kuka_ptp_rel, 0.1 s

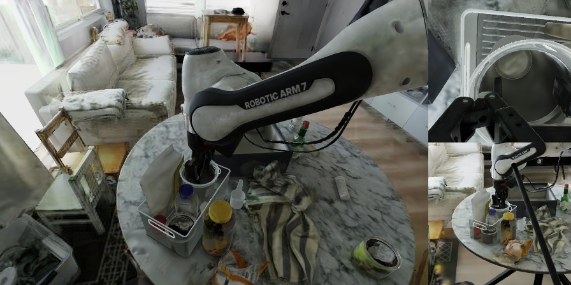R joints 3 40 14 -82 -11 122 -7, 698 169 129, -3 0 -100, -43 90 1, 56. Camera 370 431 585, 58 -53 -62, -65 -76 5

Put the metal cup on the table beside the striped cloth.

PTP_REL {A1 0.14, A2 -0.03, A3 -0.15, A4 -0.02, A5 -0.01, A6 0.00, A7 0.03}
GRIP(60.7)
